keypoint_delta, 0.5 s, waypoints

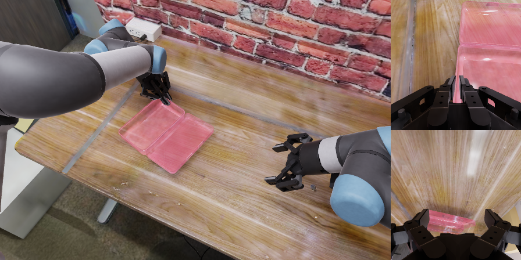R 199 649 341, -55 78 28, -35 9 -93, 85. L -101 750 650, 57 72 -40, -56 0 -83, 8. Camera 793, 0 82 57, 100 0 0

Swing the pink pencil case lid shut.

R497511504501499503495497505 L492500504504500507496500493
